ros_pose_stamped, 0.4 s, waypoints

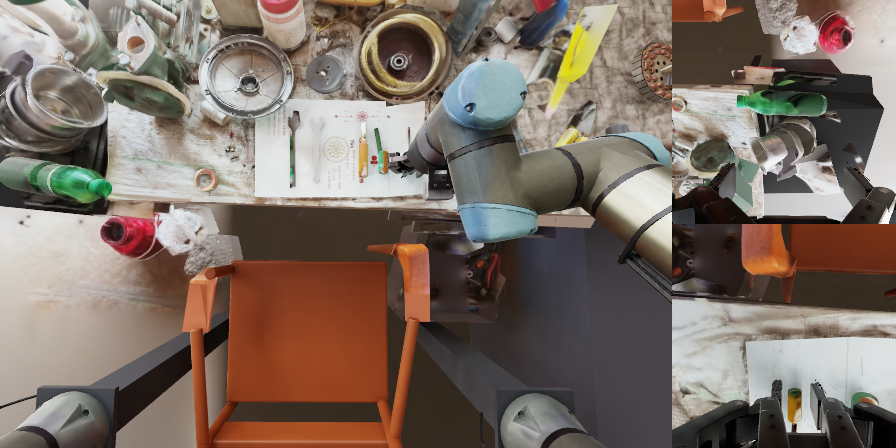R 537 -224 24, 0 0 -100, -3 100 0, 26. L 371 538 410, 46 1 -89, 1 100 2, 87. Camera 374 -61 625, 8 0 -100, 0 -100 0
right_pose: {position: {x: 0.5375, y: -0.2242, z: 0.0242}, orientation: {x: -0.016, y: 1.000, z: 0.001, w: 0.001}}
right_gripper: {position: 0.0263}
left_pose: {position: {x: 0.3709, y: 0.5382, z: 0.4097}, orientation: {x: 0.008, y: 0.972, z: 0.008, w: 0.235}}
left_gripper: {position: 0.0874}

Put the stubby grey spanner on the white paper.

right_pose: {position: {x: 0.5475, y: -0.2342, z: 0.0742}, orientation: {x: -0.016, y: 1.000, z: 0.000, w: -0.003}}
right_gripper: {position: 0.0298}
left_gripper: {position: 0.0875}
